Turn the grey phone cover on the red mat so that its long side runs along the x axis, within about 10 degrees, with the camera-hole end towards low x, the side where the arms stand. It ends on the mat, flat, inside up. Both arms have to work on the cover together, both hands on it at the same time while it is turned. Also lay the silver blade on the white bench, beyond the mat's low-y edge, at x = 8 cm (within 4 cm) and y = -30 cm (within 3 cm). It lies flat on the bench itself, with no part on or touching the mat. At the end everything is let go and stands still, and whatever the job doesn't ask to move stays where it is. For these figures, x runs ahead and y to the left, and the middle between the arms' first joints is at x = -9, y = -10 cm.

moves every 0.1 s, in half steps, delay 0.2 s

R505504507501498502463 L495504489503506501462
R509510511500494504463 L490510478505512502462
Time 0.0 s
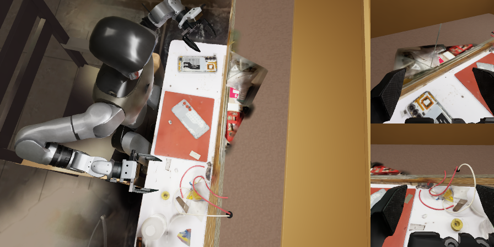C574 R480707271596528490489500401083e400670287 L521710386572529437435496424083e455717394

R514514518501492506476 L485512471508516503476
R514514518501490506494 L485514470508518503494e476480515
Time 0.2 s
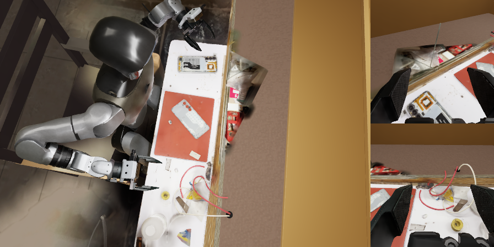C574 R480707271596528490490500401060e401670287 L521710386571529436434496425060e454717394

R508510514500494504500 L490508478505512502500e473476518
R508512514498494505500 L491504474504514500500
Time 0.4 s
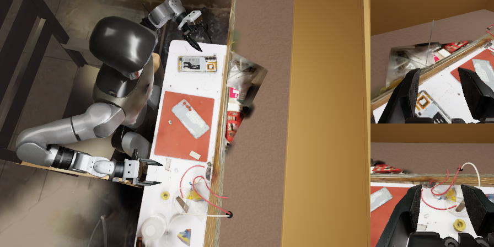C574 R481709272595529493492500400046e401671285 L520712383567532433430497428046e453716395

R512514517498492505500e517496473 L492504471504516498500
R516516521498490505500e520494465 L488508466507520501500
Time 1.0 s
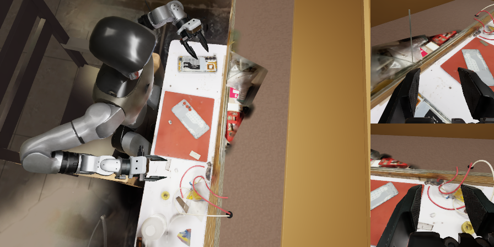C574 R484712276594533499499500400046e405671279 L517715377558538428422499437046e449712398

R513514520500492504500 L489508470506518499500
R512516519501492506500e525500472 L486512473509518500500e498482516
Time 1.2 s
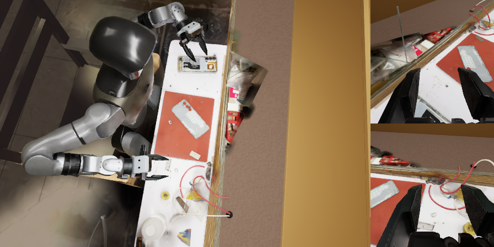C574 R486713278594535501501500400046e406671277 L515716374552541425418499443046e448710400

R513518520499490507500e530496468 L486514473510520502500e498478520
R516516521499490507500 L485514471510520502500
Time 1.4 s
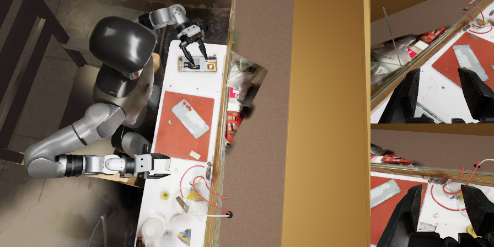C574 R487714279593537503503500400046e408672275 L514717372548543423415500447046e448709400

R512512512500494504500 L491508474504516500500
R512516517501492506500 L489510474506516499500
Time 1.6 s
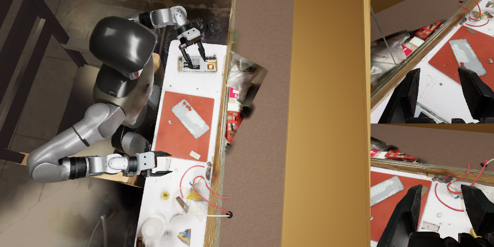C574 R488716281592539506507500400046e410672273 L513719370544546423413501451046e448707402

R512516519501492506500 L488514477510520498500
R515520520500490509500 L486514473511522500500e512482519
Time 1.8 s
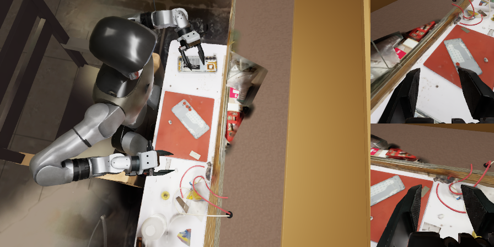C574 R490717282591540508509499400046e412672270 L512720367538547421410501457046e449707403

R508518514500494509500e530498478 L491510480508516499500e509482520
R511518515501494508500e534498477 L490510478508516499500
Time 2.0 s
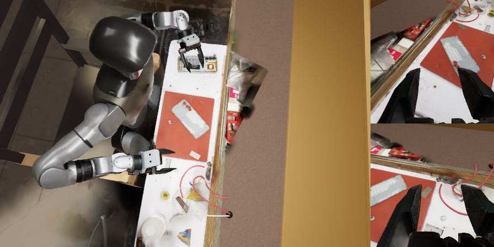C574 R491718284591541511512499401046e414673268 L511721365534550420407502462046e450706404

R512518519501492506500 L489510474506520498500
R518518521501490506500 L485514471510524498500
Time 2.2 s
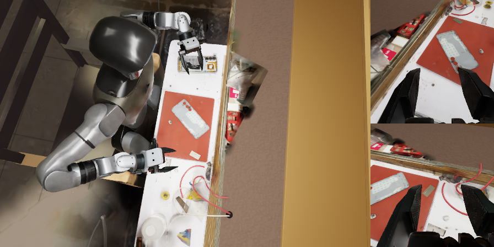C574 R492719285589544513515500401046e417673266 L510723364530553421406503467046e451704406

R506520513500494509500 L492510482506516499500
R504524514500494511500 L490510482506516499500
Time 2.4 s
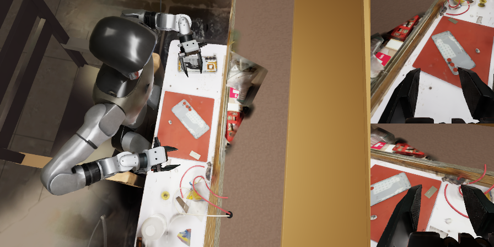C574 R494720287589544516518500402046e420674264 L509724361525554419404504473046e452704407

R509522516500492509500 L492512482508518499500
R516522521498490510500 L489518479513522499500
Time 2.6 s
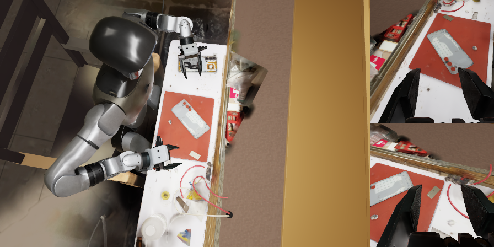C574 R495721288587546518520501402046e422675263 L508725359521556419403504478046e454704407

R511526521498490512500 L488518477513524499500e531488515
R510530522499490513500 L488518477512524497500e531488515
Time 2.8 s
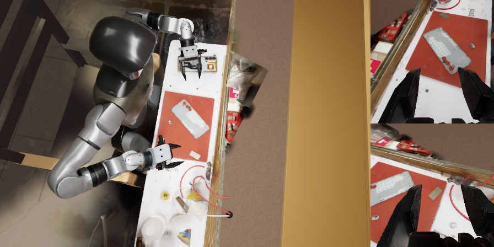C574 R497722290586546520522501403046e423677262 L507726358516558420401505484046e456704408

R510530524501488513500 L488516477510524498500
R512528523498488512500 L491516480509522496500
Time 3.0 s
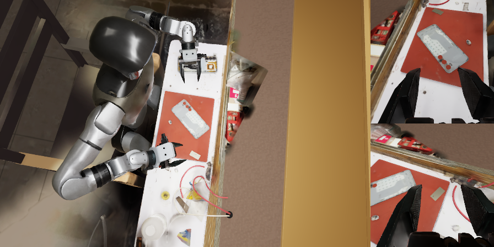C574 R498724292585549522525501403046e425680262 L505728356510561422400505492046e458703409

R511526521498488512500 L492518482511522495500
R511526521498488512500 L492518482512522497500
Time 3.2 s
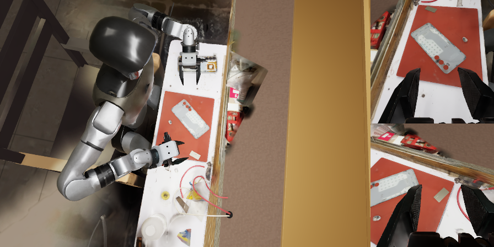C574 R500726294583550525528502404046e427683261 L504729354504564423400506499046e461702410

R513526520498490512500 L493518483512524497500
R513524520498490510500 L493520483512522497500
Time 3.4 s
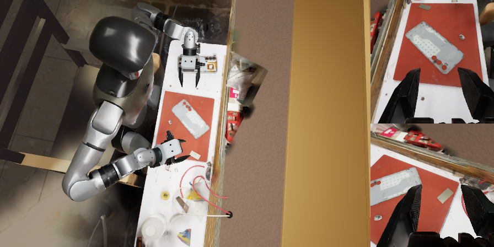C574 R501728296580553528531503405046e429687261 L503731352500566425400507507046e464702411

R513524520498490510500 L492520486510522498500
R514524518498488510500 L492520486511524495500
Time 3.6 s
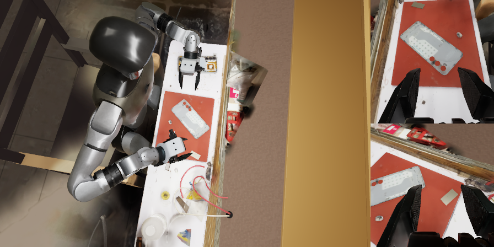C574 R503729297578554530534504406046e431689261 L503732351496568427401507512046e467702411

R516522517498488510500 L493520488511524495500
R516520517497488508500 L493518488510524493500
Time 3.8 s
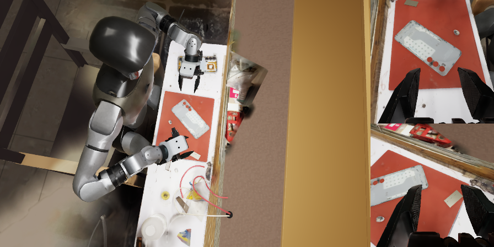C574 R504731300575556533537505407046e434693261 L502734349491571430403508521046e471702411

R517520519497488508500 L493518490511524495500
R517520519497488508500 L496518491510524493500
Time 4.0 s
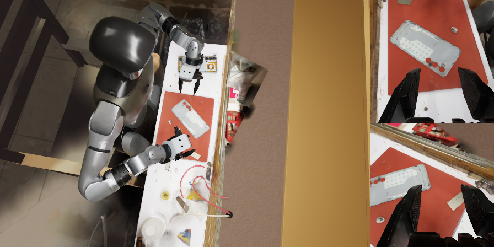C574 R506733302573558536540506409046e437695261 L501736348487573433404509528046e474702410

R518522516497490508500 L494520492510524493500
R518522516497490508500 L494520492510524493500
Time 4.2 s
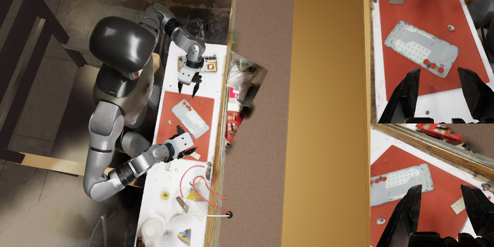C574 R507735304570560539543507410046e440697262 L500737346483575436407509535046e476702410

R520520515496490506500 L497518493510524493500
R520518515496488506500 L498518494510524493500
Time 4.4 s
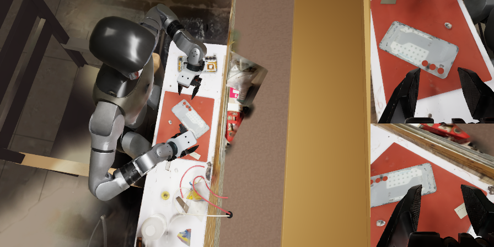C574 R508737306567562541546509412046e443699262 L500739346480577439410509542046e479703409

R519516514496488506500 L498518496507524495500
R520516511495490504500 L498516496503522497500e525494493
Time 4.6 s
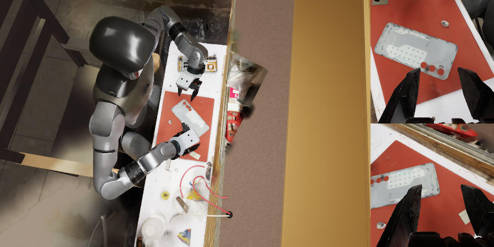C574 R510739308564564543548511413046e446701263 L499741345477579443413510549046e482703408

R519514509495492504500 L500514496498522496500e524494494
R518512507494494502500 L498510494498518496500
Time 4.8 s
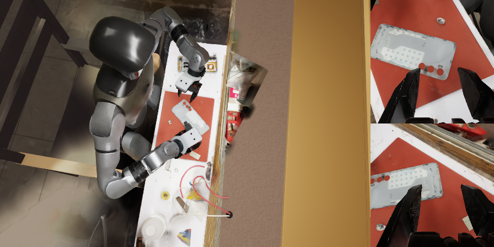C574 R511741310560565546551512415046e449702264 L498742345473580447417509555046e484703407

R518508507496492502500 L499508492494516501500
R518506505496492502500 L501506493492514501500
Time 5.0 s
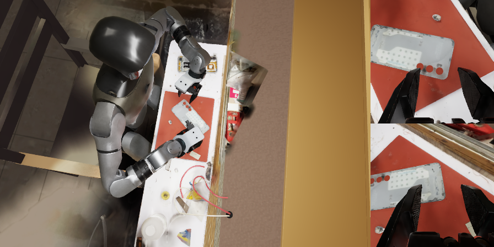C574 R512742311559566547553513416046e451703264 L498744345472581449420509560046e485703407

R519504505496494500500 L505506496490514502500
R518502505497494499500 L505502496490512502500
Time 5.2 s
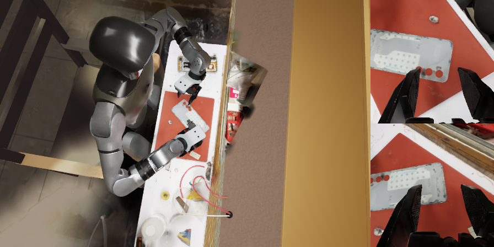C574 R512743312556567548554514417046e453704265 L497745344469580449423510563046e486703406

R517502504 L504500494490512502500
R518500501497496499500 L503498492490510502500e515494495
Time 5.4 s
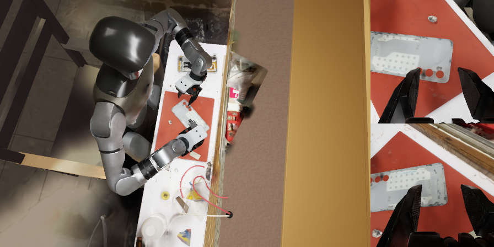C574 R513745313554568549556515418046e455704266 L497746344466579449426511566046e487704405

R518496501 L504498494492508501500e516492497
R518496501497496497500 L502498495492508501500
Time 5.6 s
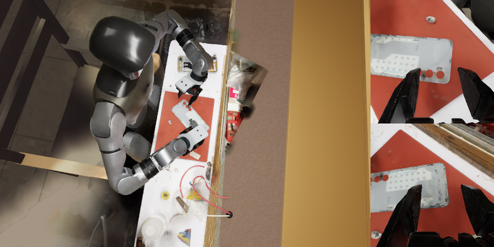C574 R514746314553569550557515419046e456705266 L497747344463577448428511569046e487704405

R516498502497496497500 L504498494492508501500
R518496501497496497500 L506498493492508501500
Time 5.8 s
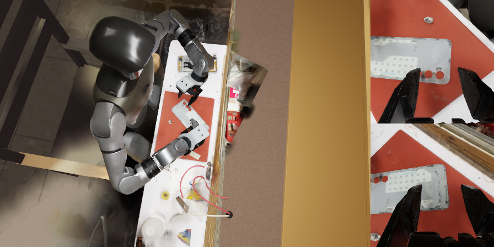C574 R514746314552569550557516420046e457705267 L497747344461576449430511570046e488704405

R516496502 L506498493492508501500
R519496503497496497500 L506498493490508502500
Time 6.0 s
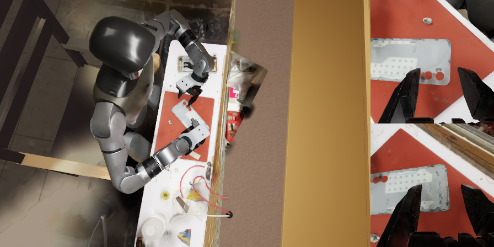C574 R515747315551570551558516420046e458705267 L497748344459575448431512572046e489704404

R519496503497496497500 L506496493490508502500
R519496503497494497500 L506496493490508502500e517494495
